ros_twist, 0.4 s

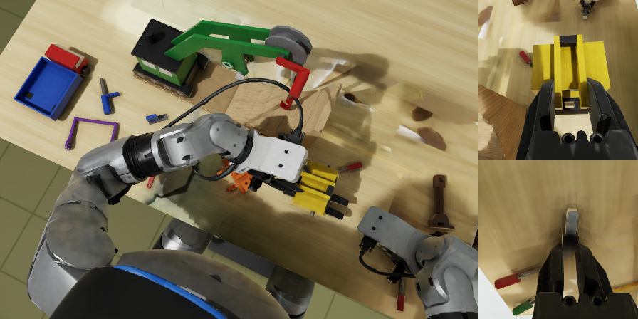R 206 -275 13, -1 1 -100, 98 -18 -1, 12. L 238 -54 106, 8 -84 -54, -100 -7 -4, 28. Camera 107 -5 712, 19 9 -98, 43 -90 0

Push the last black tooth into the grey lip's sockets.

right_twist: {linear: {x: 0.000, y: 0.003, z: 0.009}, angular: {x: 0.18, y: -0.02, z: -0.01}}
right_gripper: {position: 0.029}
left_twist: {linear: {x: 0.000, y: 0.000, z: 0.000}, angular: {x: 0.00, y: 0.00, z: 0.00}}
left_gripper: {position: 0.017}
